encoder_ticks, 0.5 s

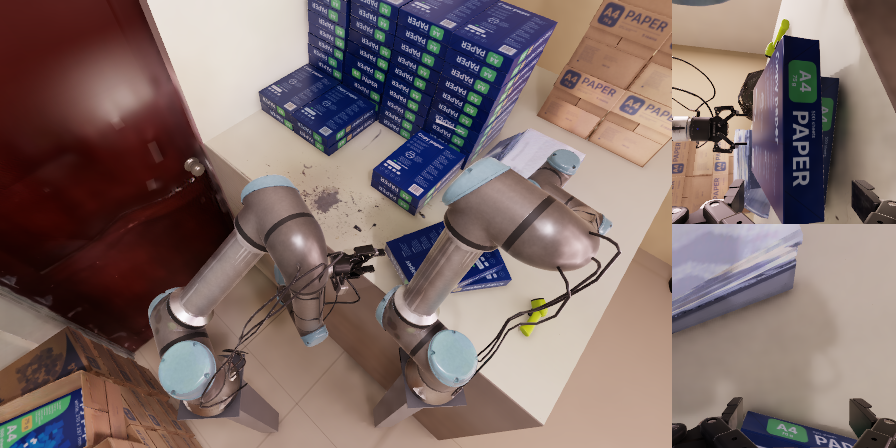R joints 38 -74 109 -125 -90 -163, 438 -651 99, 0 0 -100, -94 -35 0, 88. L joints 26 -42 134 -256 -103 -88, 325 -184 100, 22 -94 -27, -9 26 -96, 88. Camera -190 -11 1082, 56 -4 -83, -5 -100 1
2477,1208,3284,627,1026,196,88,2346,1567,3571,-860,881,1043,88

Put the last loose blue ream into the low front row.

2477,1208,3284,627,1026,196,88,2327,1561,3601,-896,885,1037,87
